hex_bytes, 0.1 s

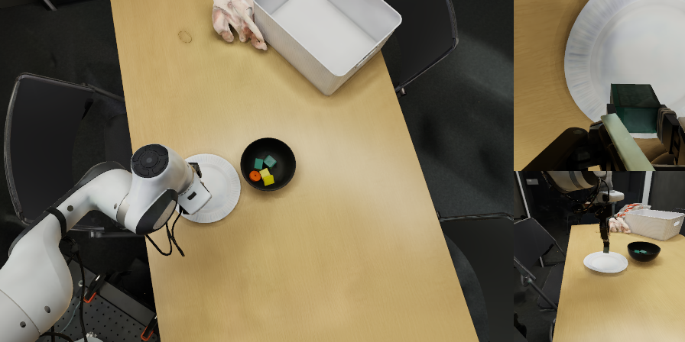R -164 945 145, 10 99 -2, 4 2 100, 36. Camera 1078, 0 98 22, 100 0 0

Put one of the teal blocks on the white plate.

8407E789A8118128A4FEB
